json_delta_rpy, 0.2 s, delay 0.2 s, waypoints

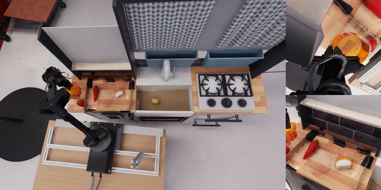R 267 236 53, -10 -8 -99, -77 -62 12, 5. Camera 17 -250 850, 27 8 -96, 10 -99 -6

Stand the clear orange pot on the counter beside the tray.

{"arm": {"position": {"x": 21.7, "y": 4.1, "z": -26.0}, "rotation": {"roll": 0.1, "pitch": -0.7, "yaw": 1.4}, "grip": 0.39}}
